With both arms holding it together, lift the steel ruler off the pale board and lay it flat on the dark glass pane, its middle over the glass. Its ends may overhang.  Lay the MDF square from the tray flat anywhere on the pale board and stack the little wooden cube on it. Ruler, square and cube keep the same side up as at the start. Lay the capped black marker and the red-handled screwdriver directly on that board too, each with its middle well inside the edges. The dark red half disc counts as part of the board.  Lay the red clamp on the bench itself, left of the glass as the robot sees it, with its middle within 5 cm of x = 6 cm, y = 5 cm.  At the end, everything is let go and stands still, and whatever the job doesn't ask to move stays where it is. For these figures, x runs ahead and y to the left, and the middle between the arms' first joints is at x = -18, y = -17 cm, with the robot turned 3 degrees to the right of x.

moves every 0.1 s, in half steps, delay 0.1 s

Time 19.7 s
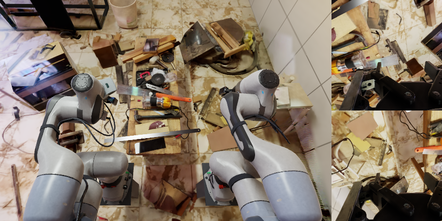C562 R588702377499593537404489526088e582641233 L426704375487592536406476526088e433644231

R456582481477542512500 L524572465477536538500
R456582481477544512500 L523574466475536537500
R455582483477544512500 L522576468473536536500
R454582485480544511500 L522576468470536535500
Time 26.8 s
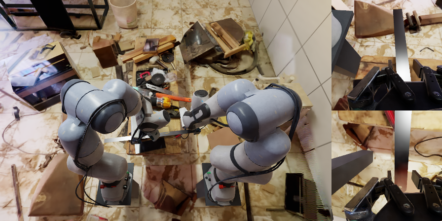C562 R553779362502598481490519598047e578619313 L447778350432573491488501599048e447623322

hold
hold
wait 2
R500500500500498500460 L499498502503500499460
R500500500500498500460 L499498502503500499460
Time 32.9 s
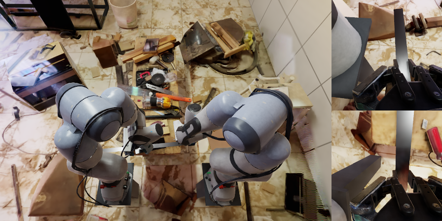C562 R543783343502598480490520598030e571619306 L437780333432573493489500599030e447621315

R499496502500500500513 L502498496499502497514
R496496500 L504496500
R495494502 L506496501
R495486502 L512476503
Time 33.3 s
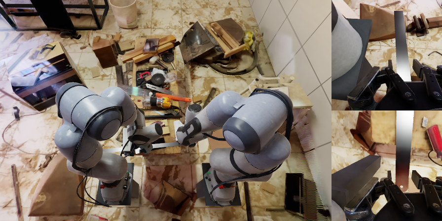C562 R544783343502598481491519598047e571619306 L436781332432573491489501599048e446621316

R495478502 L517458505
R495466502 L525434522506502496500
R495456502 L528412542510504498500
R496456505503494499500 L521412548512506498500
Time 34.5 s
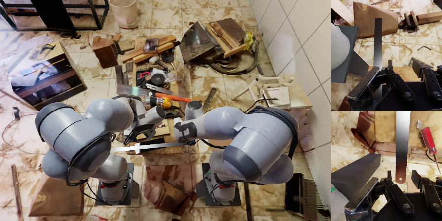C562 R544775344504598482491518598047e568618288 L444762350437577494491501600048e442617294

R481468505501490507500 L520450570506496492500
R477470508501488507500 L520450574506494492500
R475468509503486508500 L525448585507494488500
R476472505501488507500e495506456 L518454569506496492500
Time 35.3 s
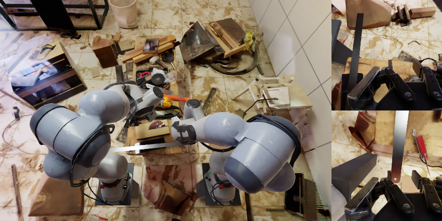C562 R541771346503599486483515597047e568618282 L448753370445583496487496599048e441617295

R475484509504486506500 L521480583511492485500
R472486510504484506500 L525488589512492481500
R468486513506482507500 L526492601514490478500
R472488510504484506500 L523496584510492482500
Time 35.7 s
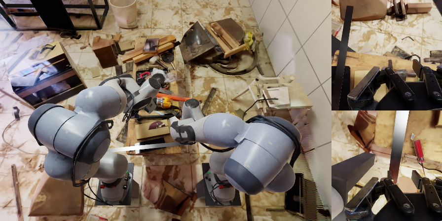C562 R538770347503599487476513596047e568619282 L449749383453588501482489598048e440617297

R471488512505484504495 L522498586510492482500
R471490512507484505495 L526498592511490481500
R468490514507482505495 L529496604514490478500
R474492510505484504500 L526496587510490482500
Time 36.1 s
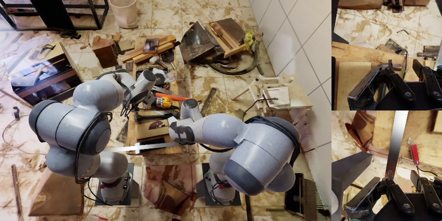C562 R536769349502599490472510596042e567619281 L450748392459591504478486596048e439617301

R472494510505484504500 L525496589511490481500
R471494512505482504500 L530496593509488478500
R468494514505480504500 L531494605511486474500
R472496510503482503500 L527496584509490480500
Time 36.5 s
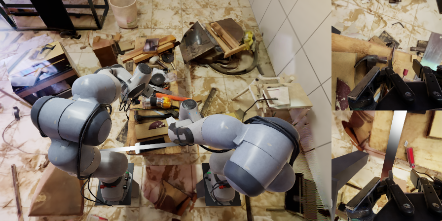C562 R534769350502600493468507594042e567619281 L451747404467594508472482594048e438618307

R469496511503482503500e493500510 L527498588509490480500
R469498511503480503500e494500515 L532500592508490477500
R468498514503480503500 L536498605509488473500
R472498514501484503500 L532500588507490479500
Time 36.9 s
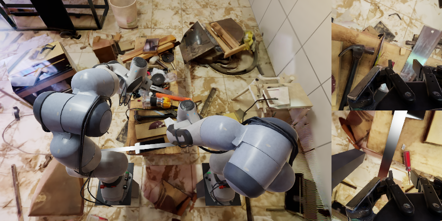C562 R532768351502600496462504592042e566619281 L453746415475596512465480592048e437619313

R474498515500484504500 L532506592506492481500
R474500515500484504500 L538510595505492483500
R473500517500482504500 L542512605506492481500
R475502513500484504500 L536510588504494485500
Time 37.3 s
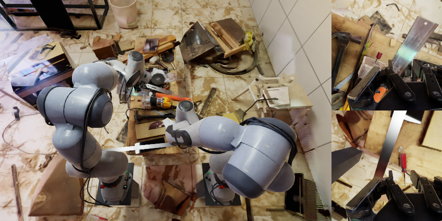C562 R530768353501600500457501590042e566619281 L455747428483597515459479589048e437622321

R476504511498486504500 L539518591504494486500
R476504509498488504500 L542522594503494488500
R476504509498488504500 L547526603503494488500
R476502509498490504500 L543522586503494488500
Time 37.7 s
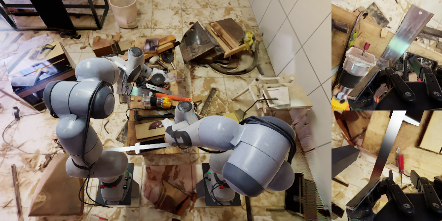C562 R528768354501600501454499589042e566619281 L457749439487598517457479588048e436626330

R479502508497490503500 L545528587502496490500
R482502507497492503500 L548534590501496492500
R484502506497492503500 L554536597501496494500
R485502504497492503500 L549528582
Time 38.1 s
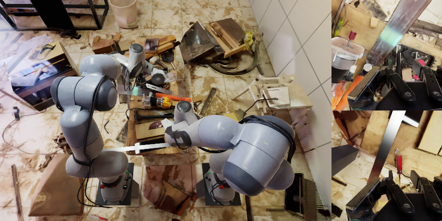C562 R528768354501600502453499588042e566619282 L460753448489598517456480587048e436631338

R485502504497492503500 L547530577
R485502504495494502500 L543528571
R489502504 L535516554
R493502501e492502508 L535514554
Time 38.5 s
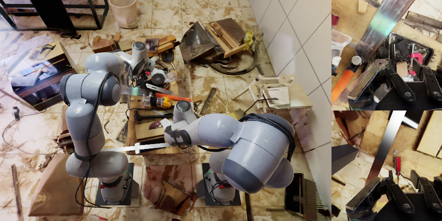C562 R526768355500600501450500587042e566619284 L464758458492598517455481587048e437638347

Re493502497 L532514551
L532512551
R502498494 L530510541
R502496494 L527510538
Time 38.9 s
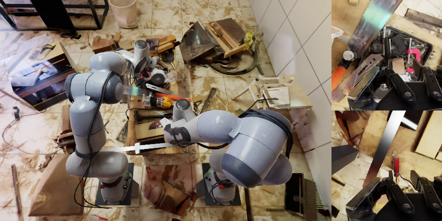C562 R526768356500600500449500586042e565619286 L466760463492598517455481587048e438642351

R502496494 L526508535
R503496497 L525506533
R504496500 L525506533
R504496500 L526506531
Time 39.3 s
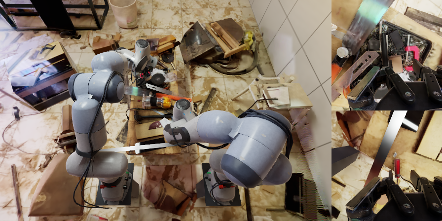C562 R525768355499600499450501586042e565619286 L467761466492598517455481587048e439645354

R506494502 L524506530
R506494502 L523506527
R506494502 L521504522
R504496502 L520500519
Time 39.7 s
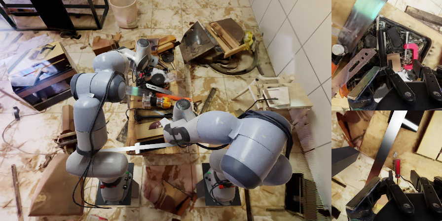C562 R525768355500600499450501587042e565619286 L468763468492598517455481587048e439647356

L520498515
L519496512
R502502496 L517496512
R502504496 L517496512
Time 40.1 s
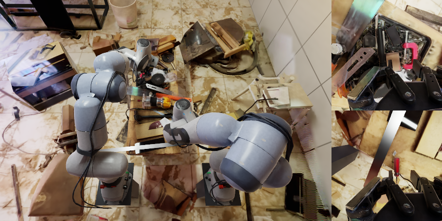C562 R526767355500600500450500586042e565619284 L468763469492598517455481587048e440648356

R502504496 L515498511
R502504496 L511500509
R501504498 L505502504
hold
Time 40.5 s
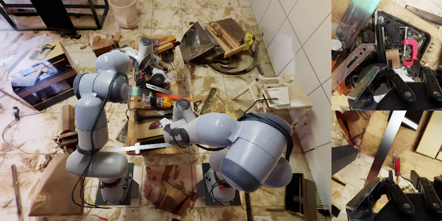C562 R526768355500600499450501586042e565619284 L471763470491598517455481587048e441649357

hold
L496498498
hold
hold
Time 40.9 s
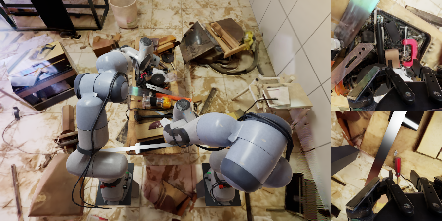C562 R526768355500600499450501586042e565619284 L470763471490598517454481587048e441649357

hold
hold
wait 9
L486506492500506500500
L471516487500512500500
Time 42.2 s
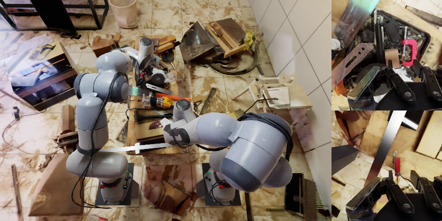C562 R526768355500600500450500586042e565619284 L470763471490598517454480587048e441649357

L458526482500518500500
L451534477501522498500
L460534476501520498500
L471532477501516498500
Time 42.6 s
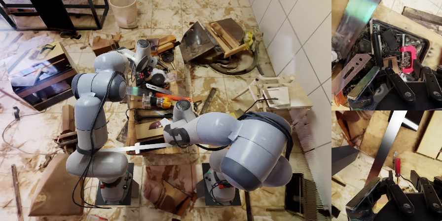C562 R526768355500600499450501586042e565619285 L465766470491598517459480589048e438649358

L486528481501512498500
L497526486501510498500
L502526490501508498500
L502530494501508498500
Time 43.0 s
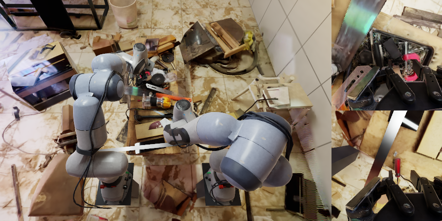C562 R526768355500600499450501587042e565619285 L462770468492598517462481591048e436649358

L502534496501506498500
L502538501501506498500
R500514500502498501500e495500517 L501534503
R501530498502494501500e497498549 L500528504
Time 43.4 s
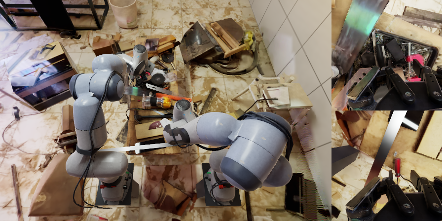C562 R526768355500600500450500586042e565619286 L462773467492598517463481591048e436650358

R502546496500494500500 L505522498
R503556493498494499500 L508518492
R499548491495496502500 L509516489
R494536489493500506500 L510514487
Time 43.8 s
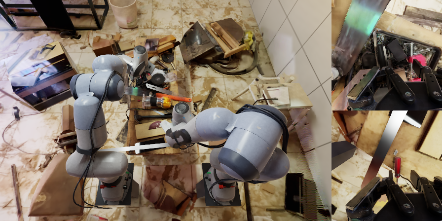C562 R527773356503600503447499585042e564619292 L462774466492598517464481591048e436650358

R491524490493500506500 L510512487
R494516493 L511512485
R496514494 L512512481
R497512497 L513512480
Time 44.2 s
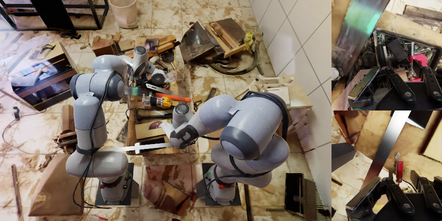C562 R526777355501600501446500584042e568619304 L463774466492598518464481591048e437650358

R495512496 L511512479
R494512493496502505500 L511512481
R492512492496502505500 L508512482
R489510495 L508512482
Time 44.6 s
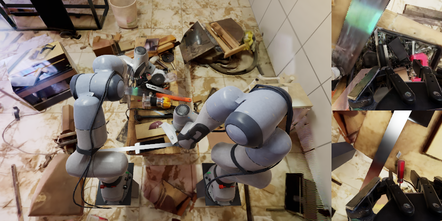C562 R527779355501600501447500585042e574619312 L463774466492598518465481592048e437650358

R490510498 L508512482
R491508501 L507512483
R491506501 L504498486
R493502501 L500488489
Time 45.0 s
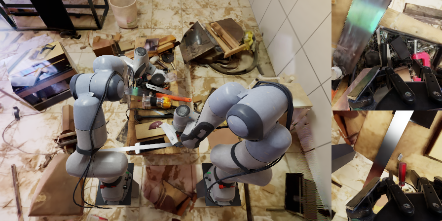C562 R527780354500600500447500585042e576620316 L464774465493598519465480592047e437649358

R493500501 L500480489
R494498504 L499470491
R496498505 L507474499493492497500
R497498503 L512478507485484494500
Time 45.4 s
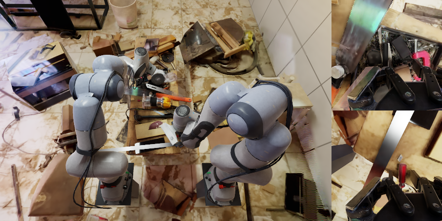C562 R526780354500600500447500585042e576621317 L465772464493598519465480592047e437648357

L511482509486484492500
L515486522484482491500
L517492531485482489500
L520496535483482488500
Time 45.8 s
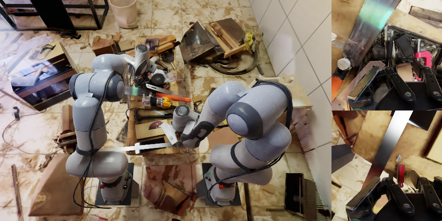C562 R526780354500600500447500585042e576621317 L466771462493599512459486590047e437648357

Re508502508 L522502540484482487500
Re508502508 L523506543484482487500
L525508543484482487500
L522508540486484487500
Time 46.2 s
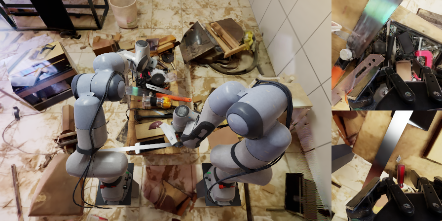C562 R526780354500600501447499585042e576621317 L468770464495600505452493587047e438651359

L519506537490490489500
L515506530493494491500
L512504527495496491500
L512502523497496492500
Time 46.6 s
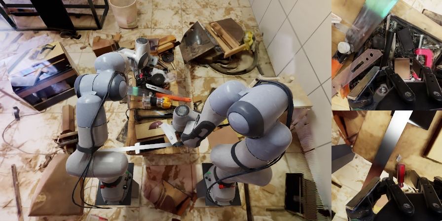C562 R526780355500600500447500585042e577621318 L469770466497600501448497585047e438655361

L510500522496496494500
L509496524498498495500
L506492527
L504488526
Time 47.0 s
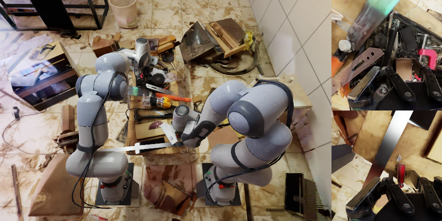C562 R526780354500600500447500585042e577621318 L470772466499600498446501584047e438657363

L501486518
L501488509
L499492502
L499498497
